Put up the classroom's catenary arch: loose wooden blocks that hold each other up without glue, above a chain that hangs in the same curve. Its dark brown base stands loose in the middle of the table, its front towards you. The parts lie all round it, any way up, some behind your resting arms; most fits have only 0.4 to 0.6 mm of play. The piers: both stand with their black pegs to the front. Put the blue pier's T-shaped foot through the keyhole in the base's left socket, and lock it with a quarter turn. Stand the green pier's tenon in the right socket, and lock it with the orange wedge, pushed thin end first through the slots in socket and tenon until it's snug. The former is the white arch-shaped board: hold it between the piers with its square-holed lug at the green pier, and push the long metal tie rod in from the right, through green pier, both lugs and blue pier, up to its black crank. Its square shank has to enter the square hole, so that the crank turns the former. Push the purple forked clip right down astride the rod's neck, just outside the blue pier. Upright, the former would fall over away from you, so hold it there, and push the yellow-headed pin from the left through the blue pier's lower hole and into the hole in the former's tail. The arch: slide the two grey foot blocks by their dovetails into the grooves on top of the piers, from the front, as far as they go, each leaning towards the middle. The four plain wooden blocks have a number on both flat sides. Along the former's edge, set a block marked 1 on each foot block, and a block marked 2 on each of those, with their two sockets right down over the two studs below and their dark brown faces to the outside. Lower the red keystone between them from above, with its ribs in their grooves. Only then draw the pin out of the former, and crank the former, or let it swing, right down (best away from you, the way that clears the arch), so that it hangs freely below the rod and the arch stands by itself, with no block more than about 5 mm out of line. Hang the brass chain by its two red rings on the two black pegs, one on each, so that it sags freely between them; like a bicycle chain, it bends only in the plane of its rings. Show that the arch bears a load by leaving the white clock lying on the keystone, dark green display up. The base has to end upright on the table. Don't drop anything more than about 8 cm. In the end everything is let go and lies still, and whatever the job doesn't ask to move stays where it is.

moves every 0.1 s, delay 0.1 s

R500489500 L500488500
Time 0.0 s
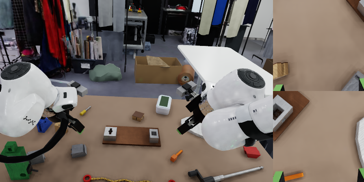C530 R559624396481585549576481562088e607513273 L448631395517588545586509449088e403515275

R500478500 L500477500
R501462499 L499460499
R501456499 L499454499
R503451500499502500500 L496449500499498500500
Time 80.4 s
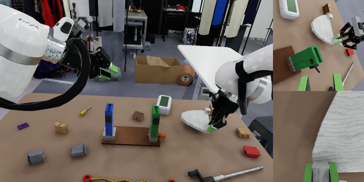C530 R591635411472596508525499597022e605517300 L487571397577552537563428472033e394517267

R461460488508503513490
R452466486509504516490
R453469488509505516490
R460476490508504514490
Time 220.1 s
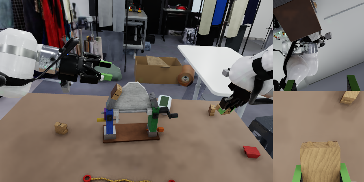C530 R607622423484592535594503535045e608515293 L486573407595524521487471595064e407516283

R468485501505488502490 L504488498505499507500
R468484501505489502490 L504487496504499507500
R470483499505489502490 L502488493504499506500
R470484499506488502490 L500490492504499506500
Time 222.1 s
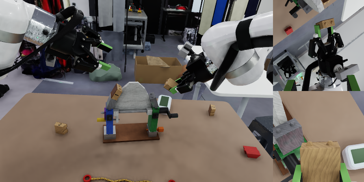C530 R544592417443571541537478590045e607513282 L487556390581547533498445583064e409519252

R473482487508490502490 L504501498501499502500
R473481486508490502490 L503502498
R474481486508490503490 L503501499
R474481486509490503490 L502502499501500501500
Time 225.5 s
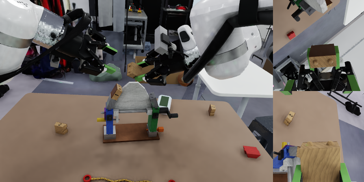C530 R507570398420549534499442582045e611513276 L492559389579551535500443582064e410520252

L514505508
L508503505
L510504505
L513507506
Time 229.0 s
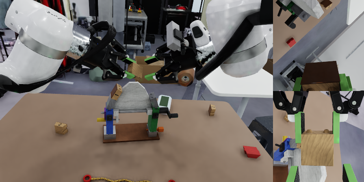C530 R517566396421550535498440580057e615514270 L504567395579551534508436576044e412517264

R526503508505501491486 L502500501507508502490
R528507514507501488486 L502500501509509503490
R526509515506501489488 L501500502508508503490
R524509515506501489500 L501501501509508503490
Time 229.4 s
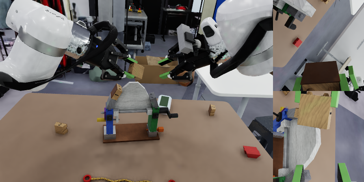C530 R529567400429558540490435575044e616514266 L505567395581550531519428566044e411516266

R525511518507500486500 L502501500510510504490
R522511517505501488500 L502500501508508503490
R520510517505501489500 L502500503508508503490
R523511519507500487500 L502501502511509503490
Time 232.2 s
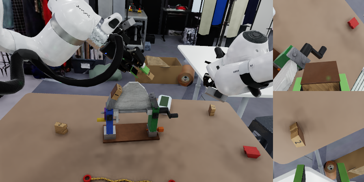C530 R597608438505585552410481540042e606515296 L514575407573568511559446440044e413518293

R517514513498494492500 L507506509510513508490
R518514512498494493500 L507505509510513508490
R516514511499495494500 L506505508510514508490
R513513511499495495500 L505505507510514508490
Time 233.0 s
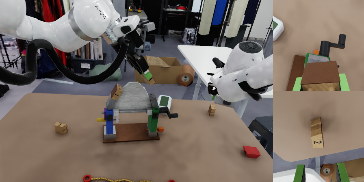C530 R609620445512587549404497529042e606519308 L517580413558581507536483408044e417521305

R503507508 L503506501508514509490
R503507507500498499500 L504509501508514509490
R501504505 L504513501505509505490
R500502503 L505513501502503502490
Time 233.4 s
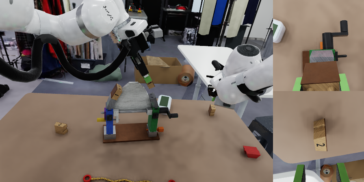C530 R611623447513587548404499527042e606520311 L518583413549587507518497402044e418523308

R499500502 L503512502
R499500502 L504509500
R499501502 L503507500500501500490
R498501502 L503507501
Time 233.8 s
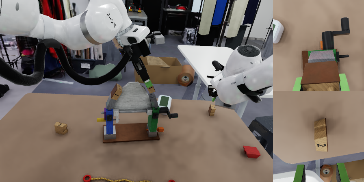C530 R611623448513587548404499527042e607521311 L519588413548588507516499401044e419524309

R499501502 L503507502501501500490
L503506501
R501500501 L502505500501501500490
L501503500
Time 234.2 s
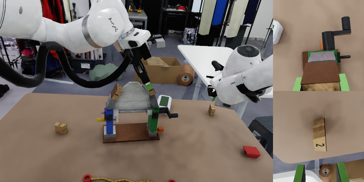C530 R610623448513586549404499527042e607521312 L520591413547588507515500401044e419524310

hold
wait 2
R501512507500499499500 L500502500
R503524514 L499504500
R504530518500499500500 L499505500
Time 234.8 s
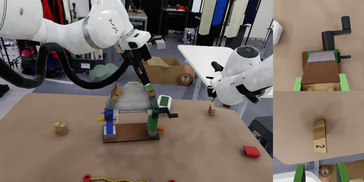C530 R611626449513587548403500526042e607522314 L520591413547588507515500401044e419524310

R504523515 L500503500
R503515510500498500500 L501502500
R502512507 L501502500
R502511507 L501502500
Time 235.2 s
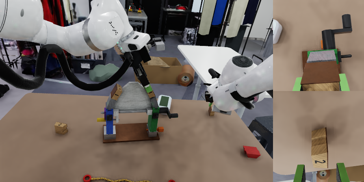C530 R612636455512587549403500524042e607527322 L520593413547588507515500401044e419524310

R502509506 L501502500
R501506504
R501505503 L501502500
R501505504 L501502500
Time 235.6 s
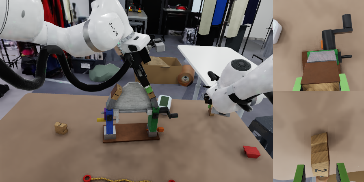C530 R613639457511587549403499524042e607529326 L520594413547588507515500401044e420524311

R501505503e507503504 L501502499
R501504503e508503504 L501502499
R502503502 L501502500
R501502502
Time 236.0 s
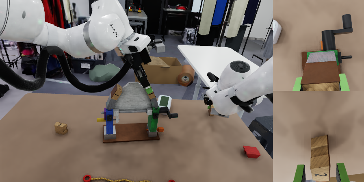C530 R613641458511586549403499524042e609531327 L520594413547588507515500401044e420525311

R498502501
R501500500500499500460
R501500500500499500460
R501500500500500500461
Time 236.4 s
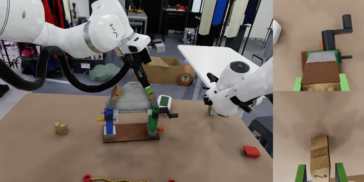C530 R613642458511587549403500523034e609531328 L520594413547588507515500401044e420525311

R499500500500500500471
R500500500500500500477
R501500500500500500477
R501500500500500500477
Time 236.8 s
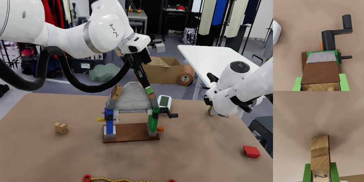C530 R613642459511587549403499523023e610531328 L521594413547588507515500401044e420525311

hold
hold
L500501500500500501514
L500501500500500501509
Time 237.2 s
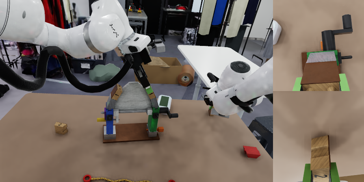C530 R613642459511587549403499523023e610531328 L521594413547588507515500401044e420525311

L500501500500500501509
hold
L499495500
L499497499
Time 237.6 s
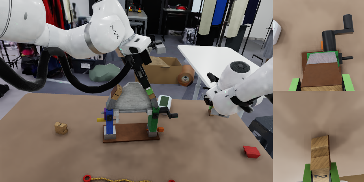C530 R613642459511587549403499523023e610531328 L521595413547588507514500401053e420525311

hold
hold
hold
R500488500 L494490499
R500476500 L489480498
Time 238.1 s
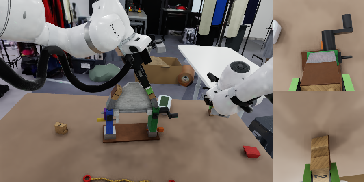C530 R613641459511586549403499523023e610531327 L520594413547588507515500401053e419524310

R495461497499505502490 L475470496500501502500
R489456495499509503490 L467470495501502504500
R483465495499511504490 L462482498501503506489
R485478495500512504490 L464494499502503508489
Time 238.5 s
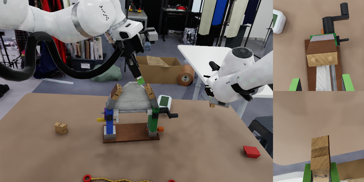C530 R610626458512587548405496531023e609526321 L510583412543590508513502401052e417522305

R487485496500512505490 L465500499502503509491
R492489498500507503490 L478499499502502505500
R491487497500508502490 L477499497501503505500
R489488496501511503490 L471505499501504508500
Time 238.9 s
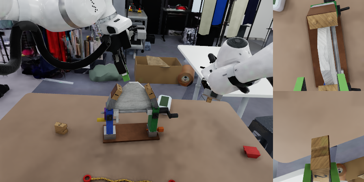C530 R605620457513587547411490544023e606524317 L497582412534594509509506401042e415520301

R484485496501512503490 L462505500502504510500
R491488496501508502490 L477500499502502506500
R494490497502508501490 L479505497501503506500
R491490497503511502490 L472511498501504508500
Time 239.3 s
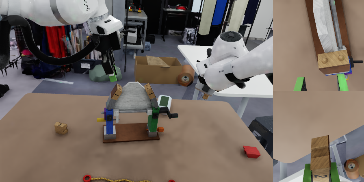C530 R600615455516587546418485556023e604522315 L486583412523597509503509400042e413519299

R484486495503512503490 L463512499501504509500
R490489496501508502490 L478506498501503505500
R491488497503510502490 L481509496500503506500
R485485497505515504490 L475514498500504508500
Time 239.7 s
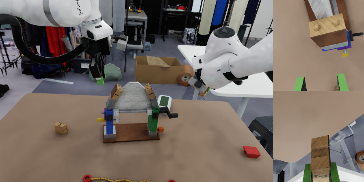C530 R595611454519586547428480566023e602521312 L474587412514599509497510401042e412518296

R484487495504511502490 L478512499500503506500
R486486494504511502490 L479511498501503506500
R487485496507515504490 L476515497501504508500
R477480494510516505490 L470522496500504509500
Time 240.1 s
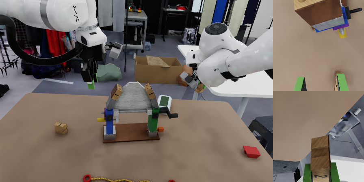C530 R589605453523584549442471576023e601520310 L465592411503600509491509401042e412518296

R475479492510516505490 L472521498500504508500
R480482493511516506490 L475520498500504507500
R479483492511516506490 L477519497499504507500
R477482491511515507490 L477519498499504507500
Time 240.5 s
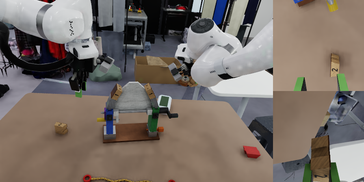C530 R578597450527578556464454582023e599519306 L453601410492599508485507401042e411518294

R476482489512514507490 L478519498499504507500
R476483489513513508490 L481519499500504505500
R476485488513513508490 L481519499499503505500
R475485487513512509490 L482518499499503505500
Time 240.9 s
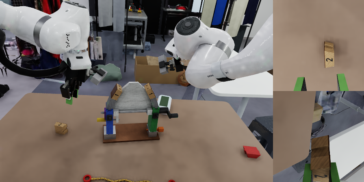C530 R567591446530571563487437577023e598518302 L444609409483598507479504402042e411518295

R474484486513511509490 L484516499499503505500
R474486484513510509490 L488515500500503503500
R474486483513511510490 L490514500
R484492489508507506490 L495509500500501501500
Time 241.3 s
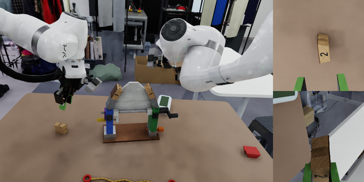C530 R555585441531563571509424564023e597516297 L438615409477597507476501403042e410518296

R484493488508505506490 L496507501
R480491487510507509490 L497508501
R480491486509505507490 L497508501
R482493484508505507490 L497508501500501501500
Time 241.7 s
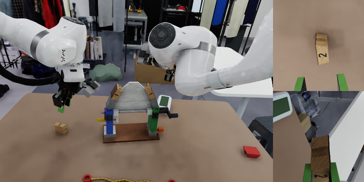C530 R546581435530558576522418553023e596516295 L436618409476597507475501403042e410518296

R480493485510505509490 L497506501
R478494483509504507490 L498506500
R479494480508505507490 L499506500
R479494481509505510490 L498505500
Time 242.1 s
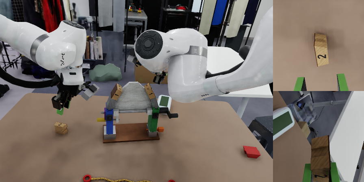C530 R537579429529552580535416541023e596515292 L435621409475597507475500403042e410518297

R476494479509504509490 L498505500
R476496478509504509490 L498504501
R476495480509504510490 L499503501
R478496480509504509490 L500503501
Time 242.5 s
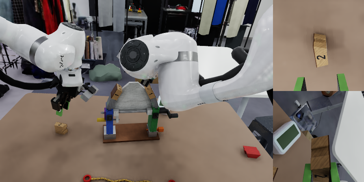C530 R526578420527546585549418529023e595515289 L434622409475597507475500403042e410518297

R479497480509504509490 L500502501
R481498482508503509490
R483500485507502507490
R487499489506502506490
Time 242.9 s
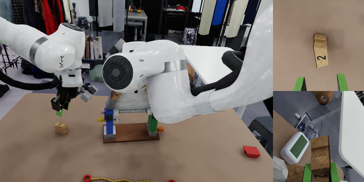C530 R517577412525539589561422518023e593515288 L434623409475597507475500403042e410518298

R493499494503502503490
R499504497502501502490
R501507499
R500510498502500502490
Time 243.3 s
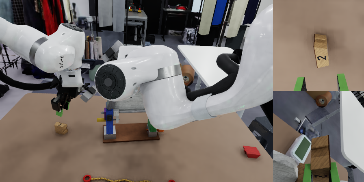C530 R515578410524537590564425514023e592515288 L434623409476597507474500403042e410518298

R499507498502501502490
R500505498
R500505497502501502490
R500505497502501502490
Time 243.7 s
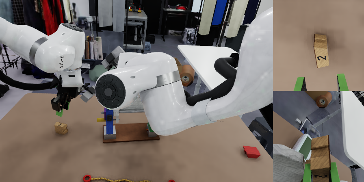C530 R514582409524536590566426512023e591516289 L434623409476597507474500403042e410518298

R500504498
hold
hold
hold
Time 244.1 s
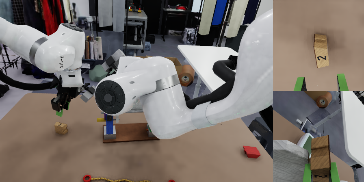C530 R514584408524536590567427511023e591516289 L434623409476597507474500403042e410518298

hold
hold
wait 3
R500501499501500501490 L496513501
R500503499500500502490 L493527502
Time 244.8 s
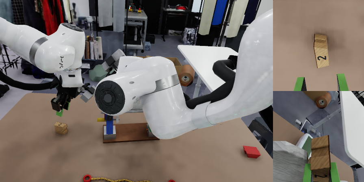C530 R514583408524535590567427510023e591516289 L434623409476597507474500403042e410518298

R501504499 L491534503
R501503500 L493527503
R502502499 L495516502
R502503499 L496513501
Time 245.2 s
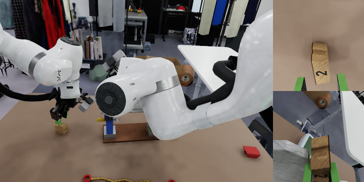C530 R514584408524535591568428510023e591516289 L431635410476597507474500403042e410520303

R502503500 L496513501
R501503500 L496511501
L497507501
R500502500 L498505501
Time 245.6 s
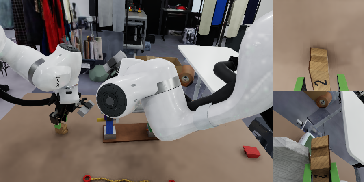C530 R515585408524535590568428510023e591516289 L429640410476597507474500403042e410521305

R501502501 L498506501
R501503501 L498506501500500501500
R501503501 L498505501
R501502500 L499504501
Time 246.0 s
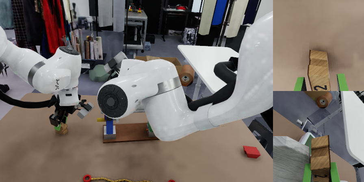C530 R515586408524535590568428510023e591516289 L429642410475597507474500403042e410521306

L499502501
L499502501
L499500500500500500460
L499501500500500500460
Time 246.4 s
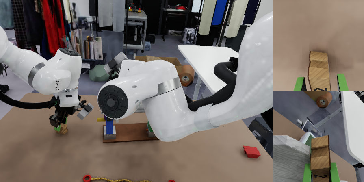C530 R515586408524535590568428510023e591516289 L429643410475597507474500403041e410521307

L499500500500500500460
L500500500500500500471
L500500500500500500476
L500500500500500500476
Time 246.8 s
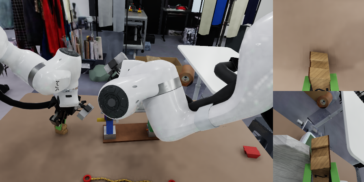C530 R516586408524536590568428510023e591516289 L429643410475597507474500403024e410521307

R500500500500500500514 L500500500500500500477
R500500500500500500509
R500500500500500500509
hold
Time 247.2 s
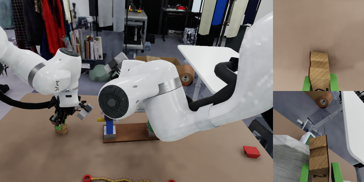C530 R516586408524536590568428510031e591516289 L429643410475597507474500403024e410521307

hold
hold
R497496489 L500488500
R494492478 L500477500
R501490469497501498500 L501465500501498501490
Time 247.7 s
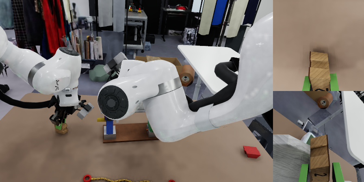C530 R515585406523535591569428511032e592515287 L428641411475597507474500404024e410521306

R509492470494503495500 L503463501501497501490
R512495477493503495500 L504470501501497501490
R515499484491503494532 L505471504504494502490
R522503490489503493532 L507469507507491503490
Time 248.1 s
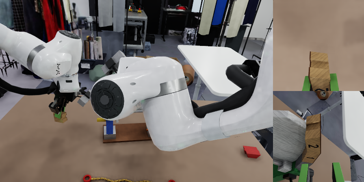C530 R517582395528541587564425515033e596514281 L429627412474596509478503402024e410519300

R525503493489504494530 L508468507507491504490
R527505494487503493521 L508469508508490503490
R530508495485503492512 L508470511510489503490
R523505498489502495500 L507477508508492503490
